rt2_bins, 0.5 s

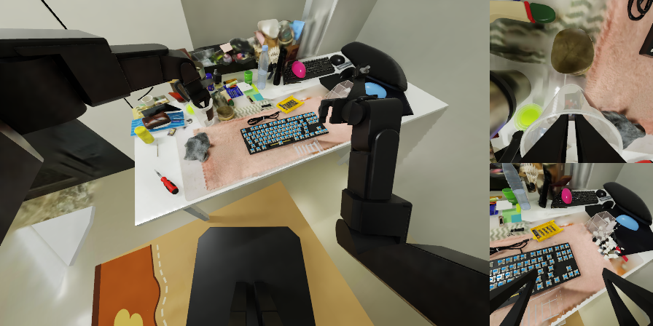R 601 -279 146, 82 -11 -56, -4 -99 13, 99. L 698 186 69, 9 -14 -99, -84 -54 0, 9. Base. Camera 219 26 447, 50 0 -86, -1 -100 0

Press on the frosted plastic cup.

0 128 128 128 128 128 128 2 128 128 128 128 128 128 195 128 128 128
